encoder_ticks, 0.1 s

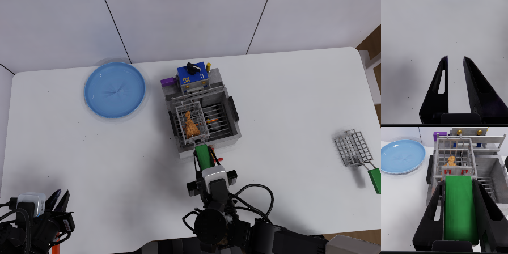R joints 70 97 -65 -9 -58 21, 273 -18 236, 95 17 -25, 17 -99 -1, 28. L joints 6 54 -43 25 -12 10, 216 319 180, 76 -12 -64, -16 -99 0, 17. Camera 168 20 837, 27 -3 -96, -10 -100 0
2842,3156,1311,1945,1387,2285,28,2120,2659,1563,2337,1913,2167,17

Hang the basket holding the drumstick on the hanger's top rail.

2843,3153,1310,1942,1385,2280,0,2122,2659,1563,2340,1913,2166,16
